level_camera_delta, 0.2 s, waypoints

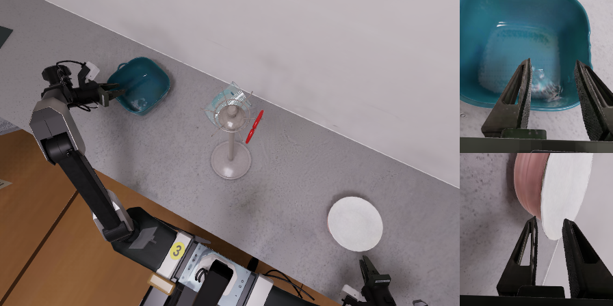R 405 878 -68, -5 54 84, -1 -84 54, 21. L -391 834 501, 67 52 53, 71 -22 -67, 36. Camera 990, 0 95 30, 100 0 0

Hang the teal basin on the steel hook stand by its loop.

R500500500500500500501 L472505526497491501499
